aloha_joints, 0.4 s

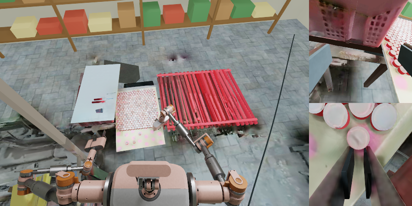R joints 153 -98 -133 -49 36 95 -1, 540 -54 23, 10 9 -99, 63 -78 0, 10. L joints 48 28 12 -122 40 69 -131, 454 418 99, 93 0 -37, 11 -95 27, 78. Camera -98 -21 1359, 56 0 -83, 0 -100 0
[0.844, 0.481, 0.204, -2.126, 0.696, 1.205, -2.285, 1.00, 2.673, -1.710, -2.328, -0.849, 0.625, 1.658, -0.015, 0.13]

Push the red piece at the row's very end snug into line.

[0.839, 0.481, 0.201, -2.128, 0.691, 1.202, -2.283, 1.00, 2.691, -1.728, -2.329, -0.808, 0.626, 1.639, -0.030, 0.12]
